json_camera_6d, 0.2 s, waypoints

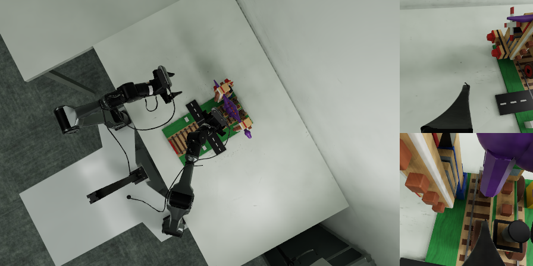R 101 -77 1220, 52 -44 73, 66 75 -1, 45. L -105 -210 1085, 70 -27 66, 39 92 -3, 77. Camera 1331, 0 -4 -100
{"right": {"position": [0.101, -0.077, 1.220], "rotation": [0.541, -0.494, -0.681, 0.664, 0.747, -0.015], "gripper": 0.045}, "left": {"position": [-0.105, -0.210, 1.085], "rotation": [0.600, -0.279, -0.750, 0.389, 0.921, -0.031], "gripper": 0.077}}

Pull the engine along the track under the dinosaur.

{"right": {"position": [0.102, -0.078, 1.217], "rotation": [0.529, -0.498, -0.687, 0.671, 0.741, -0.021], "gripper": 0.040}, "left": {"position": [-0.105, -0.210, 1.086], "rotation": [0.601, -0.279, -0.749, 0.389, 0.921, -0.031], "gripper": 0.078}}
